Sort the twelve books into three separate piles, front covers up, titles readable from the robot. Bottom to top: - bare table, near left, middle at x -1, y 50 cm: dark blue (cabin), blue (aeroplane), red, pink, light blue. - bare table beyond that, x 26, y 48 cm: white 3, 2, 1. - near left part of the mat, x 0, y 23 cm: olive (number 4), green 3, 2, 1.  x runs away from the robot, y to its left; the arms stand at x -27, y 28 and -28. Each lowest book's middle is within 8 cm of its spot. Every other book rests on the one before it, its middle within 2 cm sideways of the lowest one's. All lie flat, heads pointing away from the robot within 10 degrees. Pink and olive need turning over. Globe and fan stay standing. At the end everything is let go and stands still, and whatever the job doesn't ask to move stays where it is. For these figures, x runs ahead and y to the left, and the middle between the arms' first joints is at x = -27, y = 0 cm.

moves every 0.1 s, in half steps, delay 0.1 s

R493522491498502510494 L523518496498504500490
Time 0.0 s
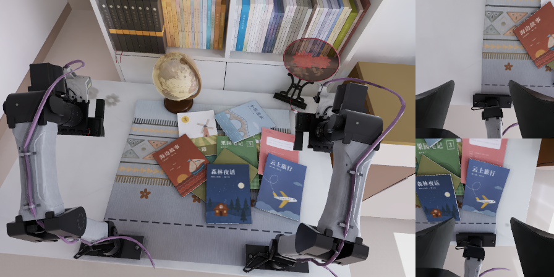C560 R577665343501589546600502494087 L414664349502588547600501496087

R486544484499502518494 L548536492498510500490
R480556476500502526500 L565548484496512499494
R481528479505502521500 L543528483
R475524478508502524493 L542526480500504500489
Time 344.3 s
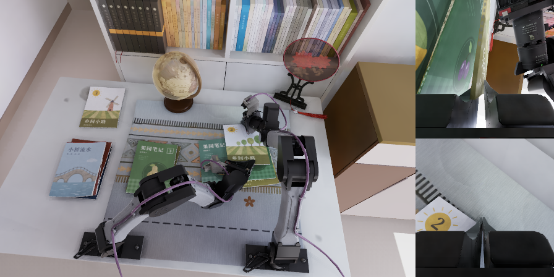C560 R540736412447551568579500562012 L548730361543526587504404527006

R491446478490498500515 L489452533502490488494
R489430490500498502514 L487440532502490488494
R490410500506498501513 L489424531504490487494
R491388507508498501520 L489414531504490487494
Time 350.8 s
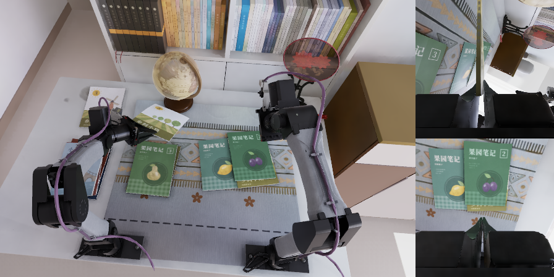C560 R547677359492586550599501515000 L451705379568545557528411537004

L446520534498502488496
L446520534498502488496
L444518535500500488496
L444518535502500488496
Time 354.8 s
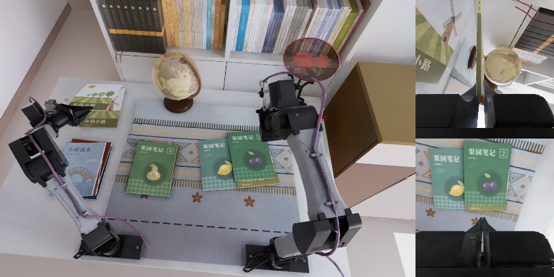C560 R547677358492587549599501515000 L383715411551525582500404529004

L502508498
L502504498
hold
hold
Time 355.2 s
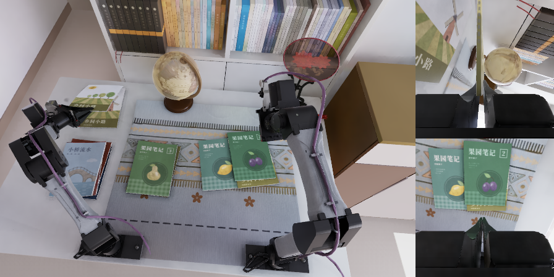C560 R547677358492587549599501515000 L383716411551525582500404529004

hold
hold
L501524506
L503548509500502502496
L503564507
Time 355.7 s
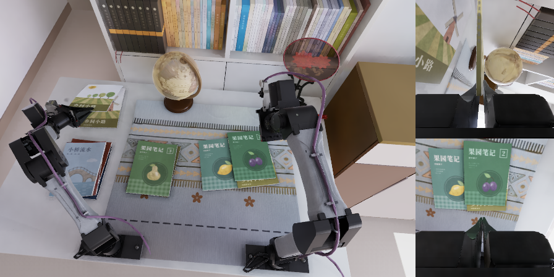C560 R547677358492587549599501515000 L383718411551524583501404528004

L505566505
L506548503496502501514
L504544499491500503508
L504544499486500510513
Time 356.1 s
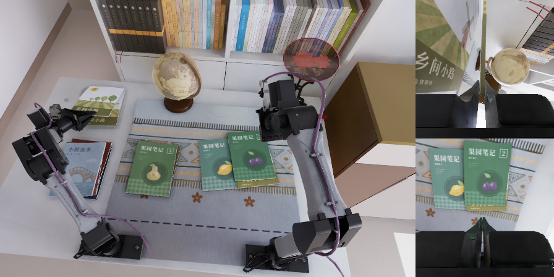C560 R547677358492587549599501515000 L383726411552525582501404529014

L504540501484502522506
L499536504484504534508
L492528513487506544505
L495522519488510549509
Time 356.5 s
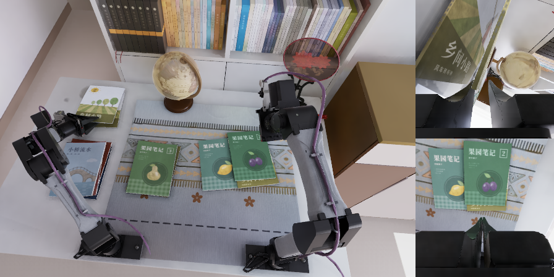C560 R547677358492587549599501515000 L384733408551540576506410543023

L496520522488512551506
L494516509491510543500
L491516492494506536500
L489510470496504524500
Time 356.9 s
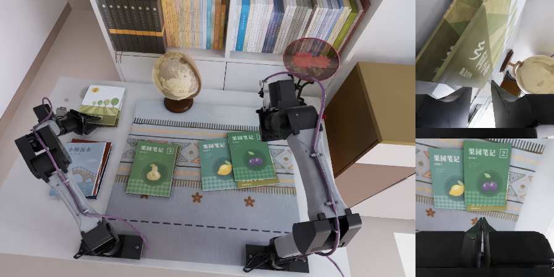C560 R547677358492587549599501515000 L385737408547554570523416549029

L490500450497502518500
L489478443493502517505
L478456446491500517505
L472414461492500521507
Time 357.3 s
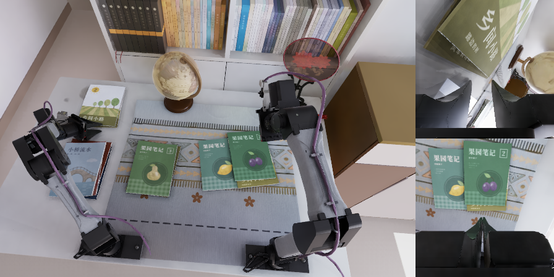C560 R547677358492587549599501515000 L386738400548558565525419554033

L470380471496500524500
L464360486497500528506
L458352497498500534500
L463390502501500531500
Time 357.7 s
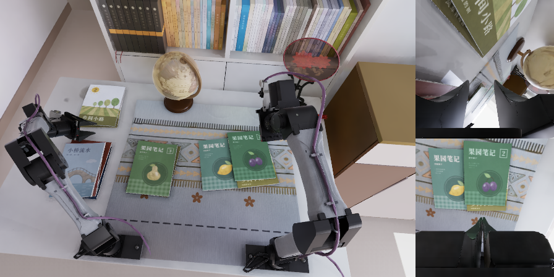C560 R547677358492587549599501515000 L385722394547566559527426561041

L469432503506500527500
L480466501503500519500
L484476497502500514500
L486474500502500512500
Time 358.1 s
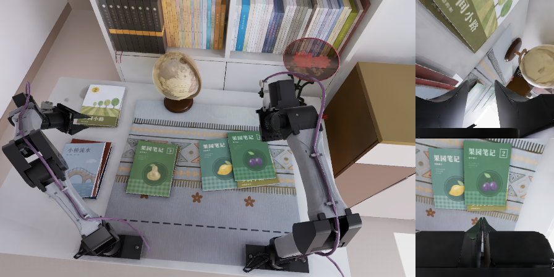C560 R547677358492587549599501515000 L383717394543568559532427561041

L486472502504500513500
L488474502504500511500
L492478501505500509500
L494480499
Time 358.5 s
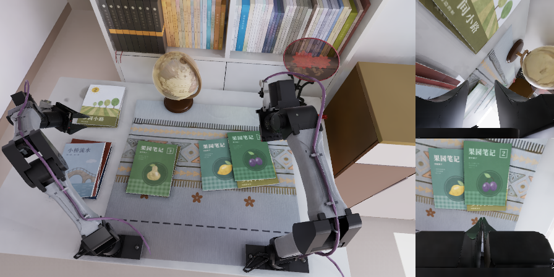C560 R547677358492587549599501515000 L381715395540570560536428560041

L496488499
L498496500
hold
hold
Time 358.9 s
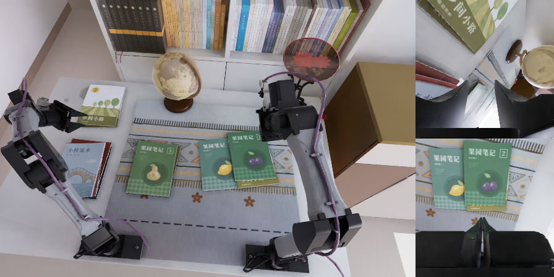C560 R547677358492587549599501515000 L381714395539569561537428559041

hold
L528494513504506501500
L555486525510512504500
L576480533515516505500
L600482531513520504496
L609492526512522502500
L606500523510520500500
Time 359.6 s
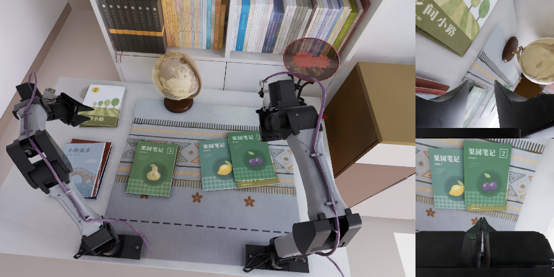C560 R547677358492587549599501515000 L391708401539565565548425546038

L605506517510520500500
L605506513508520499500
L606504511508522501500
L606504509510522502494
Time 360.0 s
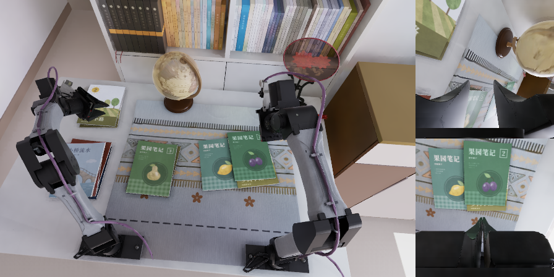C560 R547677358492587549599501515000 L405707405544561566555423533037

L606504507512522504494
L603508503510522504500
R506510499503508509514 L603510501509524506500
R512520498503514517508 L604514499511524506500
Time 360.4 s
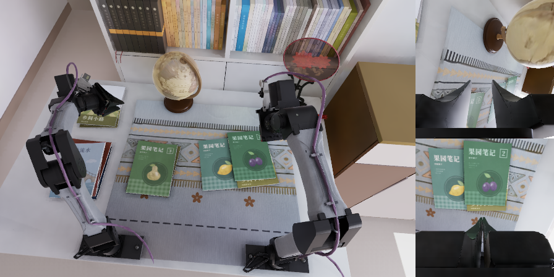C560 R547678359492587549599501515003 L420704408550556566561423518032

R517522497505518521505 L598516496511524508500
R517516495506522525504 L597518492511526508494
R511516494508522528506 L597518492513526510494
R509516493508520528500 L591518489511524510500
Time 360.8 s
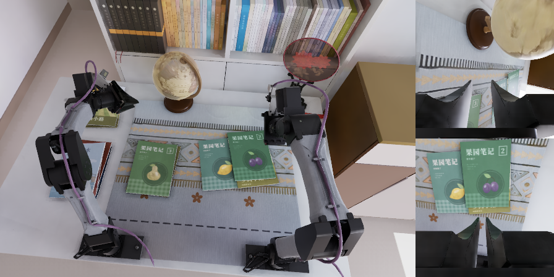C560 R551684358489585552599510504013 L434704409556552565566425502027

R508518491505520529506 L595520487511526510500
R506518491505522531506 L595520487513528510500
R504516490505520531500 L589522486513526510500
R502516488503520531507 L592526485512526512495
